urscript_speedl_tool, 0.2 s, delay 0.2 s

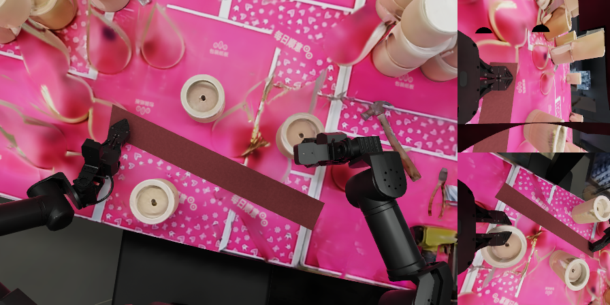R 207 1221 48, -30 95 -5, -8 2 100, 20. L -315 1332 139, 22 61 76, 96 -1 -28, 0. Camera 1352, 0 100 4, 100 0 0

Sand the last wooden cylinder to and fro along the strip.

speedl(in_tool([0.009, -0.001, -0.028, 0.00, 0.00, 0.00]), a=5) # right
rq_move(255) # right
speedl(in_tool([-0.002, 0.000, 0.002, 0.00, 0.00, 0.00]), a=5) # left
rq_move(255) # left
